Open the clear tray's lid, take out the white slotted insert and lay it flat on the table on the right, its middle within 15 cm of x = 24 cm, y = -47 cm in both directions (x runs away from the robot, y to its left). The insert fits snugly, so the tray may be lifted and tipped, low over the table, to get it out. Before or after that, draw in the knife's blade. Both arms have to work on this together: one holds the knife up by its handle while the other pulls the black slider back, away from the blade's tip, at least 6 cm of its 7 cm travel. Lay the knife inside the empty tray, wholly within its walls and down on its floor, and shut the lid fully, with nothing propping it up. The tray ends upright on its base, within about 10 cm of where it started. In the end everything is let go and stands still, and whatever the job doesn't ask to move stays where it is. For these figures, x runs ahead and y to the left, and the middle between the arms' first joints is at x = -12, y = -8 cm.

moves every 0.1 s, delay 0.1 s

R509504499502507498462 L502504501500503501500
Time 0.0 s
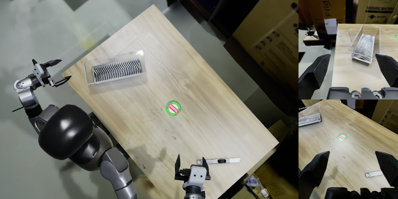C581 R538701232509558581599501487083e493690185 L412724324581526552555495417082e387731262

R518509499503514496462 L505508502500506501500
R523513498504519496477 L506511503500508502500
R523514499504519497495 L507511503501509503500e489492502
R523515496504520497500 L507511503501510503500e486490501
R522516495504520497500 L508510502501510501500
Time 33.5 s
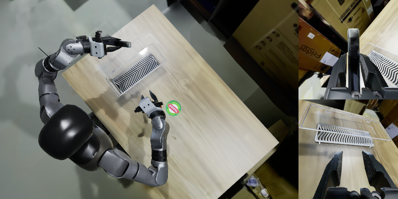C581 R496734297467542584583471548034e508717213 L476689337591534525502557418021e402700314

R484514497495501514500 L502479526503485500490
R484513496495501514500 L503480525503486500490
R488510497496501510500 L502492517501491501490
R490508497497500508500 L502495514501493501490
R490508497497500507500 L502494513501493501490
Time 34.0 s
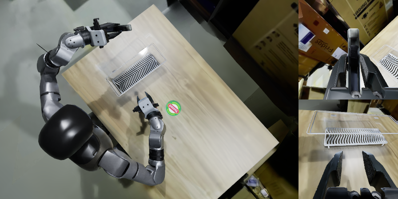C581 R491738297461540583587487547034e505720213 L477679346585530542517561423021e407693316

R489508497497500508500 L503491512502493500490
R490507498498500507500 L502494511501494500490
R491507498498499506500 L502496509501495500490
R492506498498499505500 L502496507501496500490
R492504498498499504500 L502498505
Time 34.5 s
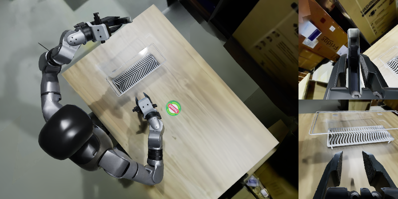C581 R490741297460539583589495546034e504722213 L478675351582528550524563426021e410690317

R492503498498499504500 L502498505500498501490
R492504497498499504500 L502498505501498501490
R491503498499499504500 L502498504
R492503498499499504500 L502499503501498501490
R493503498499499504500 L502499502
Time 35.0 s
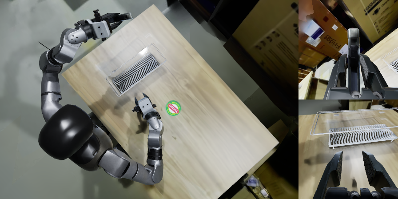C581 R489741296458539582589498546034e504722213 L478673353580527554527564428021e412688317

R494503498499499503500 L502501501
R494502498 L501502501
R494502498
R494502498
R494502498
R494502498
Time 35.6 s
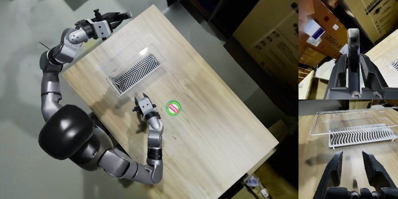C581 R489742297458539582589499546034e503723213 L478673353579527555527564428021e412688317

R494502498
R494502498
R494502498
R495501498
R496500499
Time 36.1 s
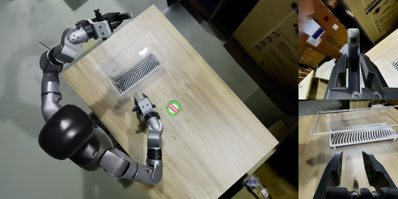C581 R488742296458539582589500546034e503723213 L478673353579527555527564428021e412688317

R497499499
R498499500
hold
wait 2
R493503507
R488506515
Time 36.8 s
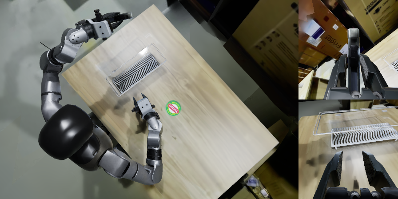C581 R487742296457538582588501547034e503723214 L478673353579527555527564428021e412688317

R486509519499499499500
R488512519
R489510516
R491507514
R495504507
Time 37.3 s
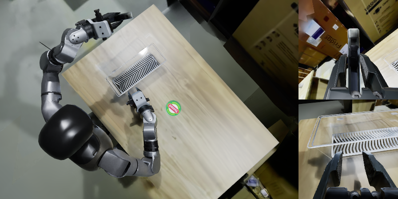C581 R480744304455537581588502548034e502727221 L478673353579527555527564428021e412688317

R499503503
R501496501
R501490501
R501485501
R502482502
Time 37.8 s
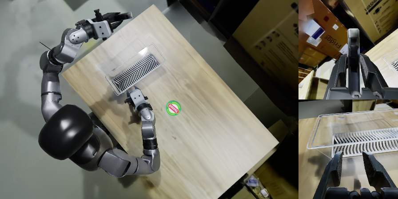C581 R479744305455539580588502548034e502727223 L478673353579527555527564428021e412688317

R501480503
R500479503
R499477504
R498476506
R494473510
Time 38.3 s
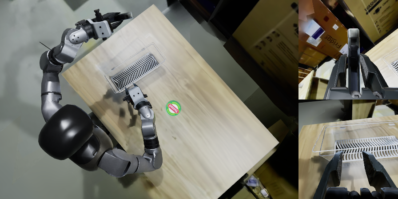C581 R478735307455539580588501548034e504725227 L478673353579527555527564428021e412688317

R491471513
R488472517
R486474520
R484479523
R484484525
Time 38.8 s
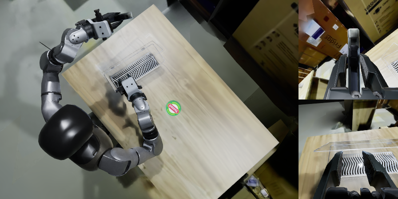C581 R472722314454538581587500549034e504723241 L478673353579527555527564428021e412688317

R483491528
R481495530
R481502530
R483505531
R491505521
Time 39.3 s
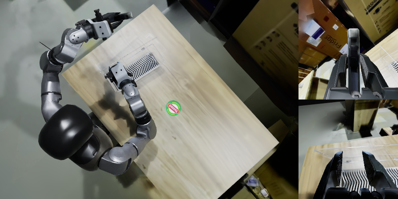C581 R462718326454539580587502549034e498720255 L478673353579527555527564428021e412688317

R498502511
R504505490501499495500
R506509476501497493500
R505512467500496492500
R498514465499495491500
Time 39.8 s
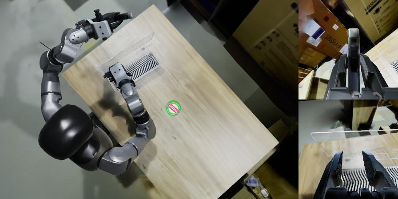C581 R463722324456542580587498549034e498721255 L478673353579527555527564428021e412688317

R496514468499494490500
R496513473499495490500
R497510480499496492500
R495509484499497493500
R496510488498497493500
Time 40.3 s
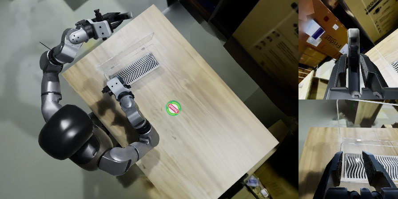C581 R461727312455548575582490556034e501723247 L478673353579527555527564428021e412688317

R495510490498497493500
R496509493498498494500
R497506494499499495500e506494500
R498505495499499496500e508493500
R496504496500498497500
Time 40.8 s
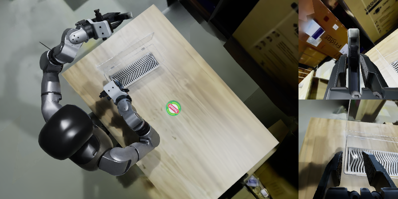C581 R459731308457554573580484559034e501723247 L478673353579527555527564428021e412688317

R497503497500498497500
R498503497500499497500
R499502498500499497500
Re504495501
Re505495501
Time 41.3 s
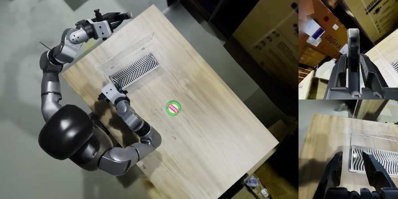C581 R458732306457556571577482561034e503722247 L478673353579527555527564428021e412688317

hold
R501500502
R502499503
R503499503
R503499503
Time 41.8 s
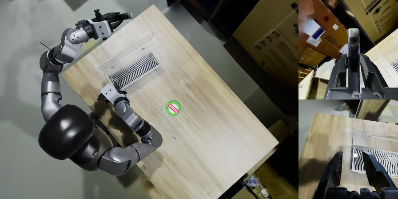C581 R457733305456556570577483562034e503721247 L478673353579527555527564428021e412688317

R503499502
R503499502
R502499503
R502499503
R502499503
R502499503
R496505511501505499500
R492510517501508499500
R493512518501508498500
R499516513500506498500
R501516509500504498500
R500514507
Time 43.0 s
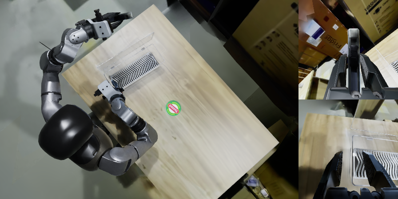C581 R454737310462556573581482556034e499724249 L478673353579527555527564428021e412688317

R501509504
R501508503
R501507503
R502508503
R502507503
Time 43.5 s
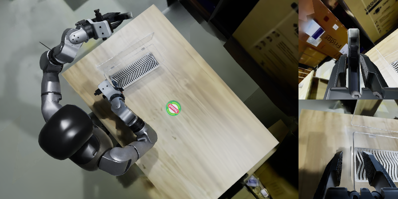C581 R454741312463557574582482555034e498724248 L478673353579527555527564428021e412688317

R502507502
R501506502
R502506502
R502503502
R502501502
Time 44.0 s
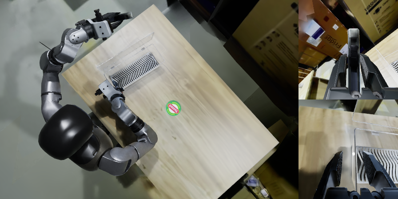C581 R454744312463557574582482555034e499725248 L478673353579527555527564428021e412688317

R502500502
R502500502
R501500501
hold
R501499501
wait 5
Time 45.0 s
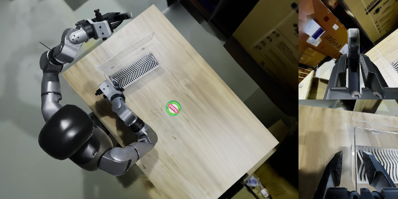C581 R454744312464557574582481555034e499725247 L478673353579527555527564428021e412688317

hold
hold
hold
R500500500500500501465
R500500500500500501465
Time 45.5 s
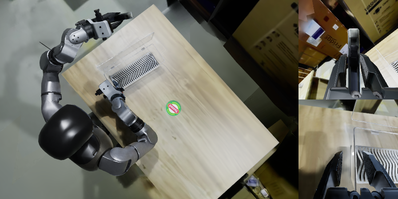C581 R454744312464557574582481554027e499725247 L478673353579527555527564428021e412688317

R501500501501500500480
hold
hold
hold
hold
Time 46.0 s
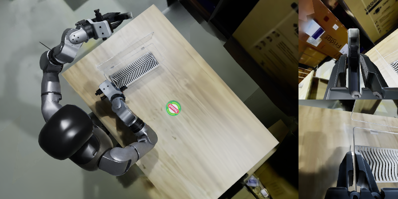C581 R454744312464556575582480554003e499725247 L478673353579527555527564428021e412688317

hold
hold
hold
R506489492499497500498
R512478485499494500498
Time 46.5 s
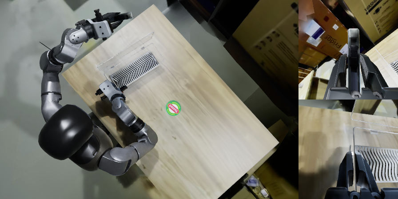C581 R455744312464556575582480554003e500724247 L478673353579527555527564428021e412688317

R518470480499492500498
R521466481500492500498
R525472481498495498498
R529479481495497496498
R532484480494499494498
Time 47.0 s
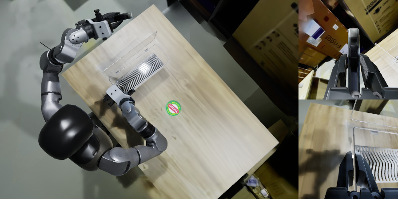C581 R464735303458561567575483563003e509717242 L478673353579527555527564428021e412688317

R524488488496500495498
R524490488496500495498
R528491486494500494498
R538491483493501492498e516465476
R525491489496500495498e511472482
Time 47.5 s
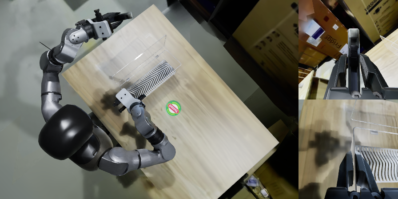C581 R477733294464573558573483566003e515707236 L478673353579527555527564428021e412688317

R524491490496501496498
R526492488495500495498
R539492484493502492498
R529492492497501493498
R529492492497501493498
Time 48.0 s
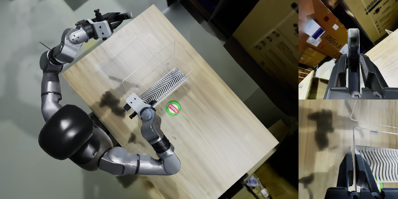C581 R489731286470582548571486569003e519695226 L478673353579527555527564428021e412688317

R532492489496501493498
R542492485494502490498
R530492492497502493498
R530493491497501492498
R534493487495500491498
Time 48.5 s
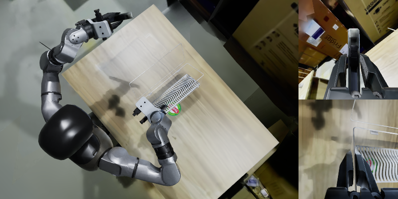C581 R500729279476589539569488571003e518687219 L478673353579527555527564428021e412688317

R544492483494501488498
R532493490497501492498
R532495488497501491498
R534496484495500490498
R542495478493500488498
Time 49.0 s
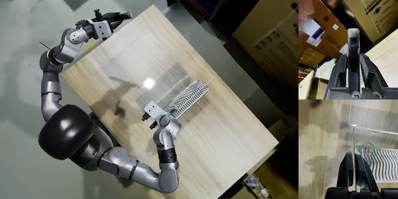C581 R512728271484594529566488574003e516682215 L478673353579527555527564428021e412688317

R532496486496500491498
R532497484496500491498
R534497481495499490498
R542496475493499487498
R532496484496499490498
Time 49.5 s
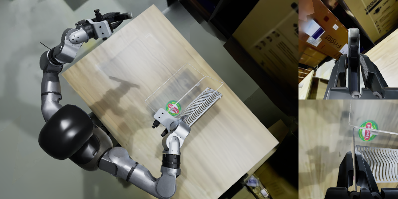C581 R525729262495598518562489578003e514679211 L478673353579527555527564428021e412688317

R531497482496499490498
R534498479495498489498
R540498473493498487498
R531497482496499490498
R530497480496499489498
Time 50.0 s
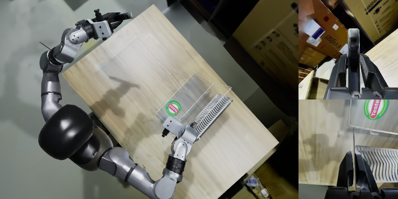C581 R536730253506600507556491583003e512678209 L478673353579527555527564428021e412688317

R533497476495498488498
R539498470493497486498
R530497480496498490498
R530497479496498490498
R533497476495498488498
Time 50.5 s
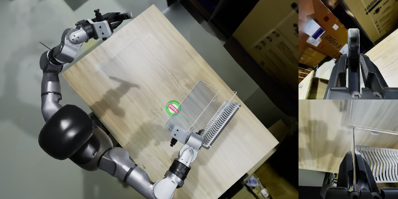C581 R546731244517598499548492587003e511677208 L478673353579527555527564428021e412688317

R538498469493497486498
R529496477495499489498
R530495476495499489498
R533496473494498488498
R537498468493497487498
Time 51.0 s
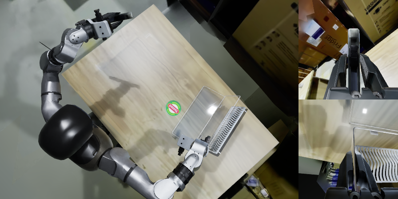C581 R557733234530595491541495591003e511677208 L478673353579527555527564428021e412688317

R528497477495498490498
R525497480495499489498
R525496481495499488498
R525497480494500488498
R523495481495501489498
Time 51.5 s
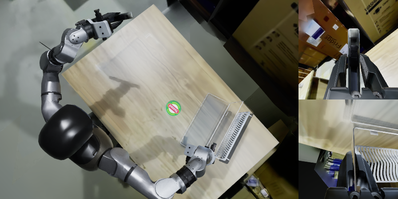C581 R566735226542590485534500594003e512679208 L478673353579527555527564428021e412688317

R517494487498501492498
R515494488496502489498
R514496490495502486498
R513496490495502486498
R514493491495502485498
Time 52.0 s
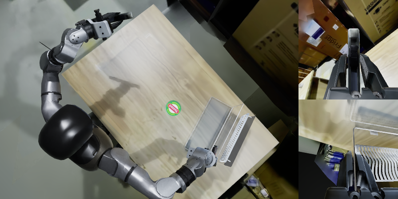C581 R570737222551583479532504595003e512680208 L478673353579527555527564428021e412688317

R515492491495503484498
R514492492495502485498
R513493493495502485498
R512493492494502485498
R512493493494502485498
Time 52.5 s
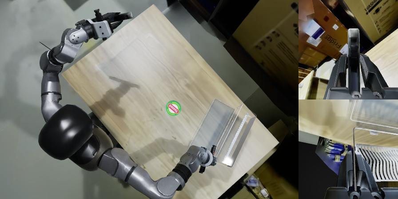C581 R572739221563573474532506594003e512681208 L478673353579527555527564428021e412688317

R511491493496502489498e500508497
R509490494498502492498e499505497
R508489496500502495498
R507489499501502496498
R507490498501501496498
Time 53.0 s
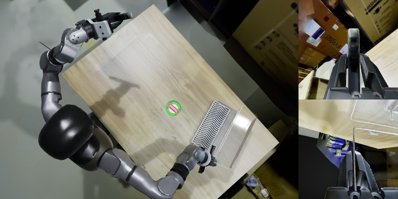C581 R573739220569566470534508594003e513684207 L478673353579527555527564428021e412688317

R507490497501501496498
R507491497501501496498
R507491496500502496498
R507490496500502496498
R507490496500502496498
R507490497500501496498
R507490497500501496498
R507490497500501496498
R508480497501501497498
R508469496502501498498
R507463497503502499498
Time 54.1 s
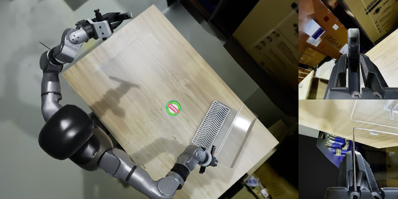C581 R574737219569566470533509594003e512682207 L478673353579527555527564428021e412688317

R506463499504502500498
R504461500504502502498
R504458499505502503498
R503448499507502506498
R502441499509502509498
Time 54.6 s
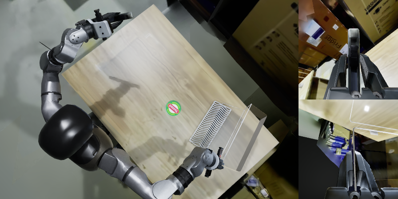C581 R575721219565571472533507594003e510675207 L478673353579527555527564428021e412688317

R489453507511502512498
R476471514512503513498
R476487513509503511498
R475495520510502509498
R472500523511503509498
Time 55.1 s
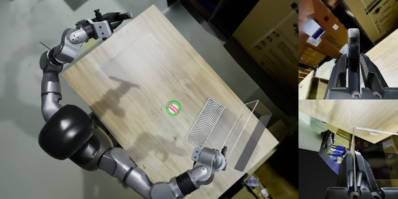C581 R568708223550584478535503594003e510674208 L478673353579527555527564428021e412688317

R467506526512504511498
R477506518509504508498
R477506517508504508498
R474505519509504509498
R468507524511505511498e492487500
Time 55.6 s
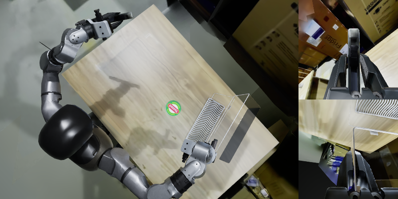C581 R557711232538592487538498593003e507671207 L478673353579527555527564428021e412688317

R478504517508504508498e494490501
R479502520509504507498
R476501527513503507498
R469504528512504510498
R479502519509504507498
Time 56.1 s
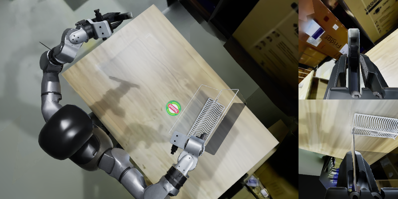C581 R544714240523597495542495591003e505668207 L478673353579527555527564428021e412688317

R479503519509504507498
R475503523510504508498
R469505528511504510498
R480502521509504507498
R479502522509503507498
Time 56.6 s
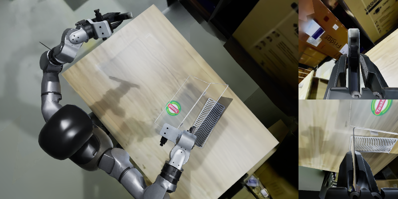C581 R533718248509599504546492588003e505668206 L478673353579527555527564428021e412688317

R476503524510504508498
R469505529512503511498
R479502521509503508498
R478501522509503507498
R476502525509504508498
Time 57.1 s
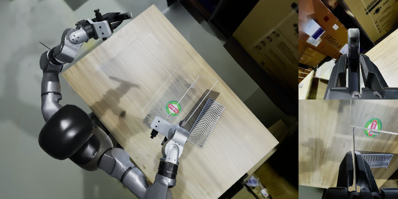C581 R522721256496599514550490586003e508671207 L478673353579527555527564428021e412688317

R469504529511503510498
R480501521508503506498
R482500520507504505498
R477502524508503507498
R472506526509503508498
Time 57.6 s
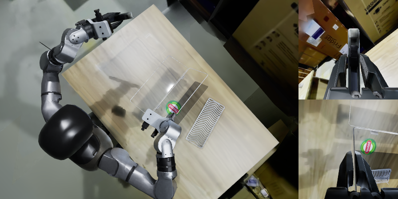C581 R509723267483595526553487584003e513680210 L478673353579527555527564428021e412688317

R483506516506504505498
R482505517506504506498
R477505522507503508498
R470506528509501510498
R480505518505502507498
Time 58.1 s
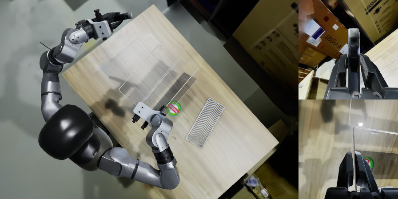C581 R498726276472589536556484581003e517690218 L478673353579527555527564428021e412688317

R482504518505503506498
R478505522507502507498
R470506527509501509498
R480504519506501505498
R481503520506502505498
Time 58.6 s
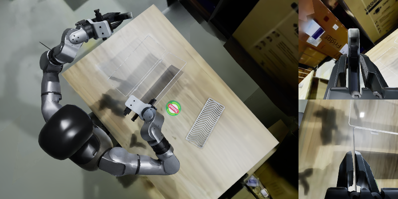C581 R486729285462581544559485579003e518700228 L478673353579527555527564428021e412688317

R478504524507502506498
R470505528509501509498
R482504520506502505498
R482504521507502505498
R480505524508502506498
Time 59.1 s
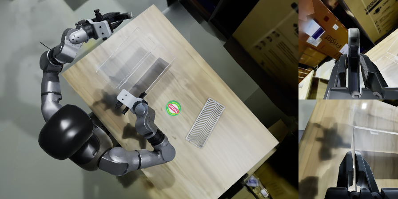C581 R476731294454572551561484577003e515709236 L478673353579527555527564428021e412688317

R470505528510500508498
R481503522508501505498
R480504521507501504498
R477506523507501505498
R469507525508500507498
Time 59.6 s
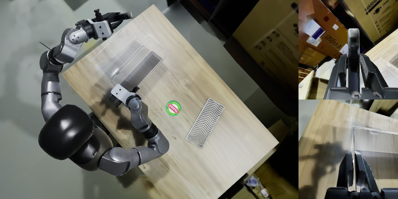C581 R465735303448563558564484575003e509717242 L478673353579527555527564428021e412688317

R480505518506501504498
R483506514504500501498
R483507512503500500498
R481508511503499500498
R484505511504500500498
